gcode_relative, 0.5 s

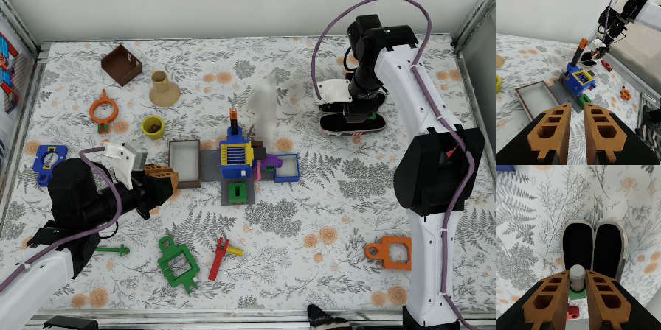R 490 -239 76, 8 1 -100, 100 3 8, 18. L 304 151 150, 57 -75 -34, -62 -66 43, 13. Camera 5 -2 845, 42 0 -91, -1 -100 -1

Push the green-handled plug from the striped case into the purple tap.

T1 G91 G1 X0.0 Y0.0 Z0.0 A0.0 B0.0 C0.0 S5.9
T2 G91 G1 X0.0 Y0.0 Z0.0 A0.0 B0.0 C0.0 S12.8
